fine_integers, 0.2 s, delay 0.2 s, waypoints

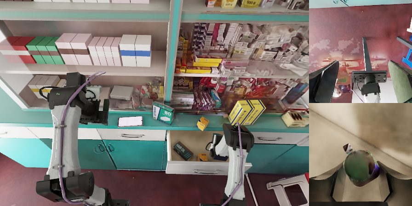R 385 -422 62, 42 -74 -52, -85 -53 7, 52. L 276 314 510, 44 -2 -90, -2 -100 1, 87. Camera -100 46 1067, 67 3 -75, 4 -100 0
38464,-42226,6229,20786,-11064,11220,5153,27619,31415,51018,30425,-243,7064,8700

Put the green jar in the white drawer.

37755,-42302,5195,20257,-11229,11021,4590,27599,31404,51022,30421,-244,7061,8700
